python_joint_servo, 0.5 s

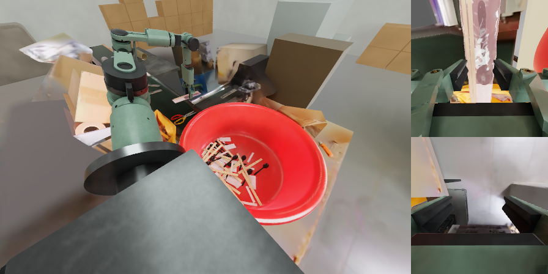R joints 148 -40 -93 -116 105 143 73, 395 -457 324, -1 0 -100, 2 -100 0, 75. L joints 13 2 -3 -83 -97 81 -6, 501 802 252, -4 8 -100, -2 -100 -8, 43. Torso joints 597. Base. Head 51 49. Camera 82 48 762, 39 53 -75, 79 -61 -2
right.servo_j([2.585, -0.695, -1.630, -2.019, 1.824, 2.488, 1.274])
right.gripper.move(0.075)
left.servo_j([0.225, 0.030, -0.045, -1.449, -1.699, 1.413, -0.107])
left.gripper.move(0.043)
torso.move(0.597)
base.move(0.000, 0.000, 0.000)
head.move(0.898, 0.850)

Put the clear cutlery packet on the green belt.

left.servo_j([0.360, 0.022, 0.139, -1.119, -1.888, 1.185, 0.163])
left.gripper.move(0.036)
base.move(0.000, 0.000, 0.001)
head.move(0.896, 0.850)
